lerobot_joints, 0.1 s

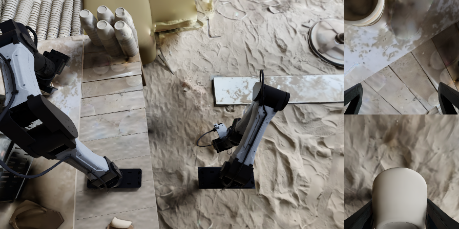R joints -24 160 36 33 -8 -45, 170 -260 219, 4 14 -99, 36 -93 -12, 58. L joints 29 108 98 -69 3 -36, 353 399 636, 19 4 -98, 89 -42 16, 93. Camera -4 -2 1294, 30 0 -95, -1 -100 0
{"right_j1.pos": -24.2, "right_j2.pos": 160.2, "right_j3.pos": 35.9, "right_j4.pos": 33.4, "right_j5.pos": -8.5, "right_j6.pos": -45.3, "right_grip.pos": 60, "left_j1.pos": 29.4, "left_j2.pos": 108.4, "left_j3.pos": 98.5, "left_j4.pos": -69.3, "left_j5.pos": 3.4, "left_j6.pos": -36.0, "left_grip.pos": 94}

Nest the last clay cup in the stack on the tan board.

{"right_j1.pos": -20.7, "right_j2.pos": 149.8, "right_j3.pos": 31.8, "right_j4.pos": 28.9, "right_j5.pos": -17.1, "right_j6.pos": -35.6, "right_grip.pos": 57, "left_j1.pos": 26.3, "left_j2.pos": 104.2, "left_j3.pos": 94.2, "left_j4.pos": -70.2, "left_j5.pos": 11.1, "left_j6.pos": -38.9, "left_grip.pos": 96}
